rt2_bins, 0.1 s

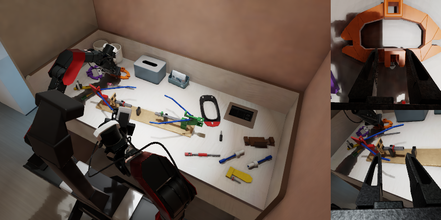R 193 -4 220, 80 57 -16, 50 -80 -33, 28. L 543 342 22, 55 8 -83, 15 -99 1, 31. Camera -192 -428 854, 57 35 -74, 52 -85 0

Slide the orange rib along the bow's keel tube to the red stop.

0 128 128 128 128 128 128 183 128 128 129 128 128 129 188
